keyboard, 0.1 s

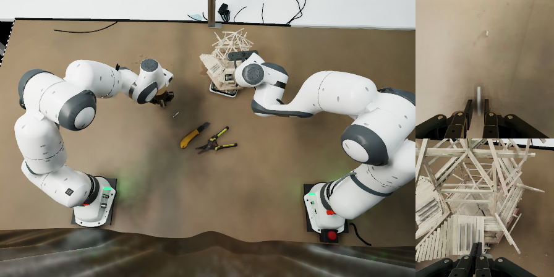R 123 1066 656, -4 86 50, 100 0 9, 3. L -245 1256 616, 0 100 0, 98 0 18, 20. Camera 1273, -1 95 32, 100 1 0

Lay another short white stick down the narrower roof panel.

R> a1 f3 w2 x3 L> d1 f1 x1
